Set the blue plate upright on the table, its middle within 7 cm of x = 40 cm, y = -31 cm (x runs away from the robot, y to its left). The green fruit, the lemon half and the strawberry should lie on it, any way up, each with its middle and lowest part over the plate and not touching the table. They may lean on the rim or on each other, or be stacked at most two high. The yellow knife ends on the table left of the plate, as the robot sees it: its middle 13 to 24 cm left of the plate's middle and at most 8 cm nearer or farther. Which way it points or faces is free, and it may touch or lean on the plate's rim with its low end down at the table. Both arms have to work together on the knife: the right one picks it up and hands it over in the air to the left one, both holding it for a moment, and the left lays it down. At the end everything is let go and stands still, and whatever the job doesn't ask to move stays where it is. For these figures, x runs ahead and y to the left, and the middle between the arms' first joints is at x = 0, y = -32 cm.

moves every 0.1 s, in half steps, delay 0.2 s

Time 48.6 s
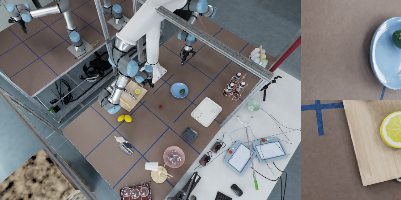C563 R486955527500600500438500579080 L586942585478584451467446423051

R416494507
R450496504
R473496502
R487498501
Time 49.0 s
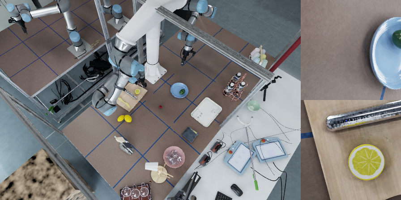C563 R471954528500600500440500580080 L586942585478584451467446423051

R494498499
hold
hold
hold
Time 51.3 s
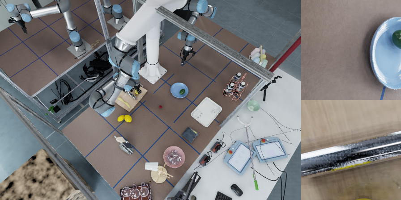C563 R460979521500600501441500580057 L586942585478584451467446423051

R498460500498500500460
R498434500498500500460
R498412500
R498416500
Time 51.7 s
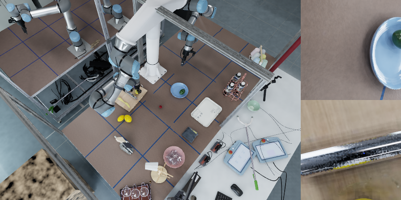C563 R460975521500600500441500581056 L586942585478584451467446423051

R498424500
R498446500
R498466500
R498480500
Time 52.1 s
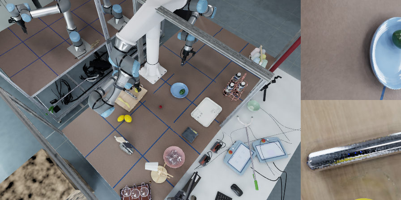C563 R460966521500600500441500581056 L586942585478584451467446423051

R498490500
R499494498
R499496498
hold
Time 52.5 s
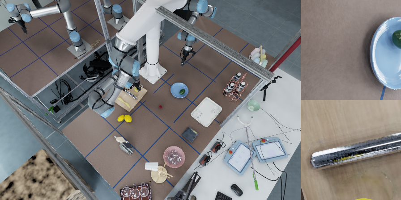C563 R460965521500600500441500581056 L586942585478584451467446423051

hold
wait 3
R526490504502494500490
R550480508502488500490
R602468514502476500490
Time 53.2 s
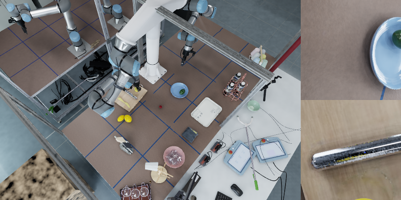C563 R460964521500600500440500580056 L586942585478584451467446423051

R644460518500468500490
R680464523500458500490
R704470524500454500490
R718480526500450500490
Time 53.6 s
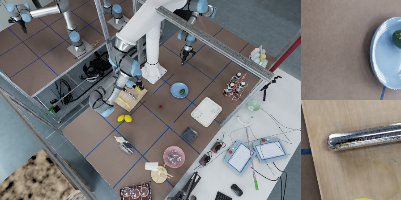C563 R472961523500600500432500574056 L586942585478584451467446423051

R726488526500448500490
R733492525500448500490
R735494525500448500490
R735494525500448500490
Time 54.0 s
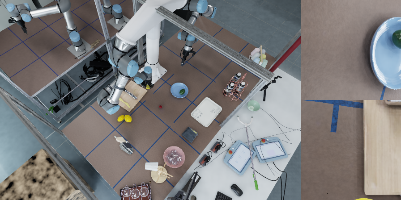C563 R501959526500600500417500556056 L586942585478584451467446423051

R735496525500448500490
R735496525500446500490
R735496525500446500490
R735496525500446500490
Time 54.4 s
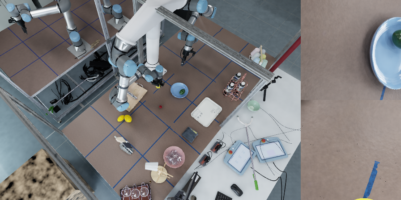C563 R525959529500600500408500539056 L586942585478584451467446423051

R735494525500446500490
R724508525502448500490
R717524523502452500490
R680556521502460500490
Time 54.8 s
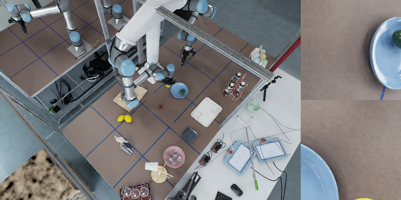C563 R556960533500600500401500514056 L586942585478584451467446423051

R644584516500468500490
R598604511500478500490
R562616507500486500490
R536602503500492500490
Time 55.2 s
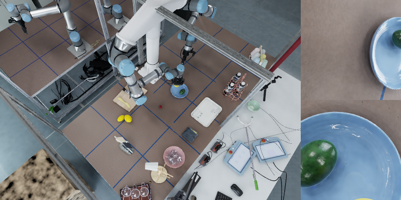C563 R574968535499600500400499500056 L586942585478584451467446423051

R520586501
R510560502
R506538501
R503522503500500498514
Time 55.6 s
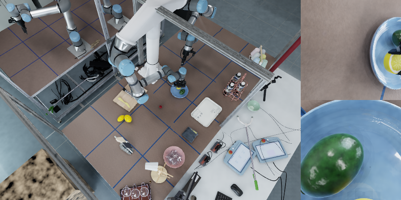C563 R577979535499600500400499497056 L586942585478584451467446423051

R503510503500500498514
R503504503500500498514
R501502502500500500514
R500502500500500500513
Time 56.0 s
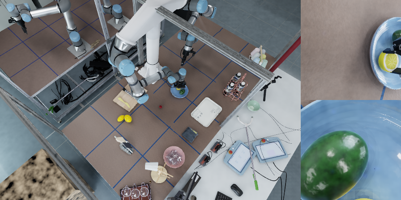C563 R578981535500600500400500497063 L586942585478584451467446423051

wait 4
R500476500
R500450500
R495402495500504500500
R491360487500506500500
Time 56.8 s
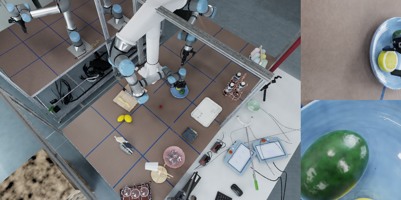C563 R577980535500600500400500497070 L586942585478584451467446423051

R462352454500520500500
R432358422500534500500
R399394389500550500495
R378426366500560500495
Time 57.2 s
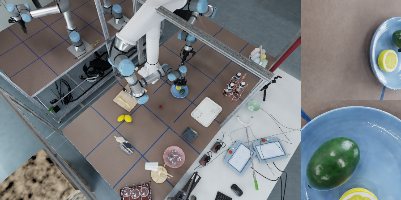C563 R575965533500600500400500502070 L586942585478584451467446423051

R363454352500568500493
R356470344500572500490
R351478341500572500494
R352480339500574500495
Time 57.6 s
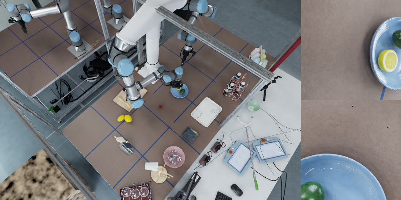C563 R558957514499600500405499530064 L586942585478584451467446423051

R359482349500568500495
R369482360500564500500
R394486386500552498500
R415488410500542498500
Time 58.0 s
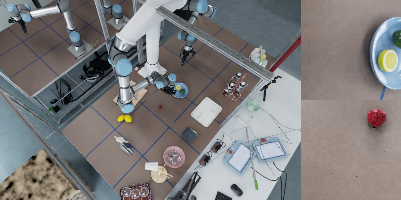C563 R543956498499600500416499554060 L586942585478584451467446423051

R444490441500528498500
R468492463500518500500
R484494482500510500500
R492494490
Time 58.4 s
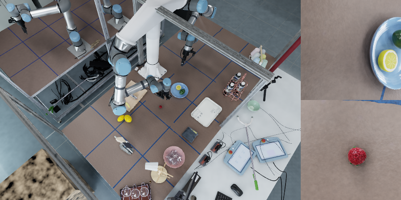C563 R533955488500600500426500567059 L586942585478584451467446423051

R497496495
R499496498
hold
hold
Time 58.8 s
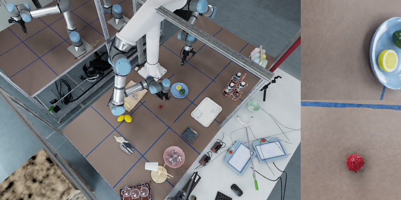C563 R532954487499600500427500568059 L586942585478584451467446423051

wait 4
R493514488
R483528475
R466558453
R452584433
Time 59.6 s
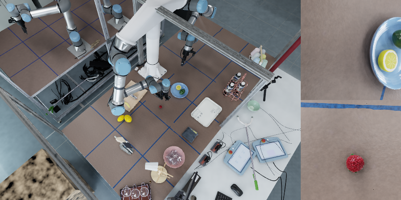C563 R532955486500600500427500568059 L586942585478584451467446423051

R450606433
R453620437
R464622454
R474620469
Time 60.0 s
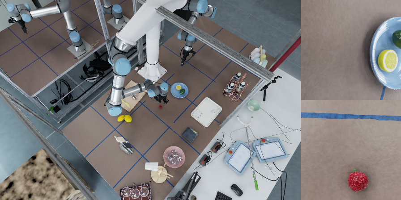C563 R527964479500600500427500568059 L586942585478584451467446423051

R483600484
R490582491
R493558496
R497538497
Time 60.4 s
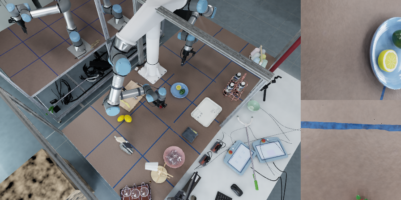C563 R524978475500600500427500568059 L586942585478584451467446423051

R498524500500500500460
R498514500500500500460
R500508502500500500460
R500504502
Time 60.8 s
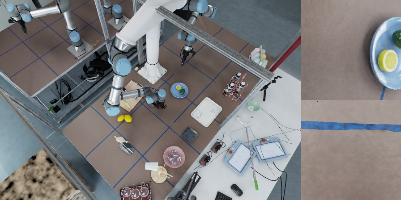C563 R524982475500600500427500568059 L586942585478584451467446423051

R500502502500500500460
R500502502500498500468
R500482502500498500471
R500462500500498500471
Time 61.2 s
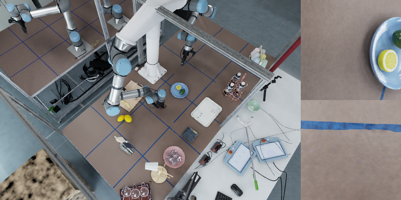C563 R524982475500600500427500569029 L586942585478584451467446423051

R500436500500500500471
R500412500
R499416498
R499424498
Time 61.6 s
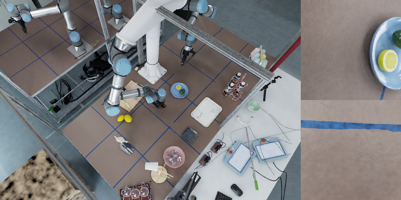C563 R524976475500600500427500568029 L586942585478584451467446423051

R499446498
R499464498
R499480498
R500488498
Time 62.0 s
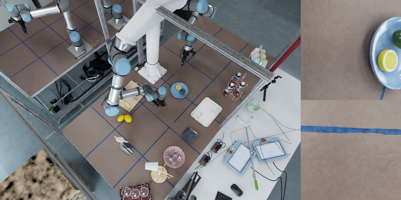C563 R524969475500600500427500568029 L586942585478584451467446423051

R500494498
R500496498
hold
hold
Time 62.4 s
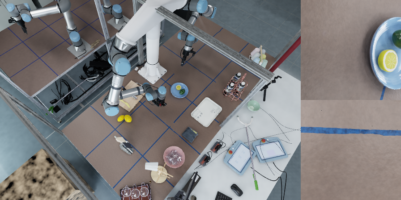C563 R524968475500600500427500568029 L586942585478584451467446423051

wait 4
R514486518500504500490
R529470534500510500490
R563452573500522500490
R590438604500532500490
R616444635500540500490
R634456654500546500490
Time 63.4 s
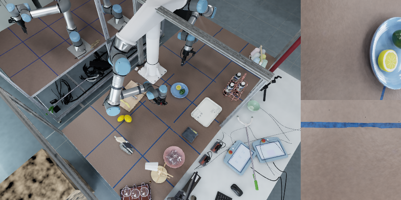C563 R530963482500600500433500574029 L586942585478584451467446423051

R643472666500550500490
R648486671500554500490
R648504673500554500490
R646518671500552500490
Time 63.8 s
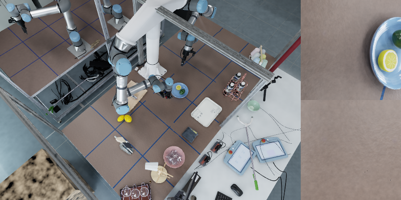C563 R545959498500600500446500584029 L586942585478584451467446423051

R622550644500544500490
R601580621500536500490
R568602584500526500490
R544618556500516500490
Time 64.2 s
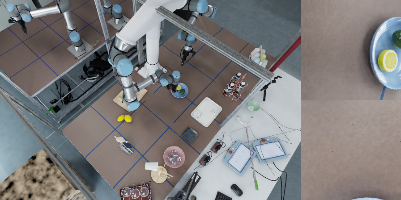C563 R563964518500600500466500594029 L586942585478584451467446423051

R525606533500510500490
R512590517
R506564510
R501544506
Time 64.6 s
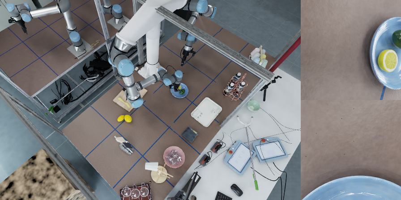C563 R567976523500600500471500596029 L586942585478584451467446423051

R501526504500500500514
R499514504500500500514
R499508504500500500514
R499504504500500500514
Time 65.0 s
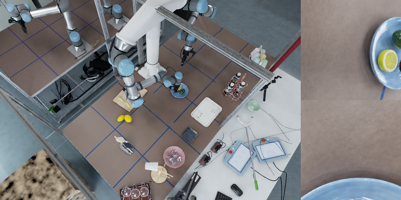C563 R567980523500600500472500596029 L586942585478584451467446423051

R500504502500500500513
R500502502
hold
hold
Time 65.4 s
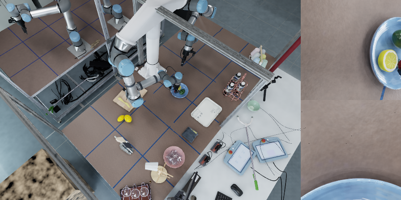C563 R567980523500600500472500596043 L586942585478584451467446423051

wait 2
R500474500
R500448500
R489400495500502500500
R480358491500504500500
R434358474500516500500
R389372459500526500500
